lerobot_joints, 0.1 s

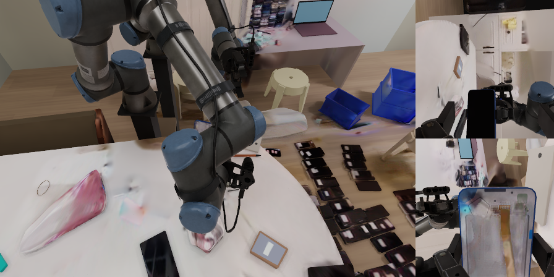R joints -139 -126 -82 -124 139 -68, 371 -553 160, 19 93 -31, -9 -30 -95, 75. L joints -119 -132 -111 53 44 -81, 428 -370 208, 26 -96 -12, -2 -12 99, 87. Camera 339 -1005 687, -3 65 -76, 100 5 0
{"right_j1.pos": -138.8, "right_j2.pos": -125.8, "right_j3.pos": -82.4, "right_j4.pos": -124.1, "right_j5.pos": 139.4, "right_j6.pos": -67.7, "right_grip.pos": 86, "left_j1.pos": -118.5, "left_j2.pos": -131.8, "left_j3.pos": -111.0, "left_j4.pos": 52.8, "left_j5.pos": 44.3, "left_j6.pos": -80.7, "left_grip.pos": 100}

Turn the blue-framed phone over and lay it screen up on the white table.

{"right_j1.pos": -135.1, "right_j2.pos": -135.4, "right_j3.pos": -70.0, "right_j4.pos": -145.3, "right_j5.pos": 145.4, "right_j6.pos": -82.7, "right_grip.pos": 40, "left_j1.pos": -124.1, "left_j2.pos": -138.5, "left_j3.pos": -103.9, "left_j4.pos": 58.4, "left_j5.pos": 48.9, "left_j6.pos": -87.3, "left_grip.pos": 100}
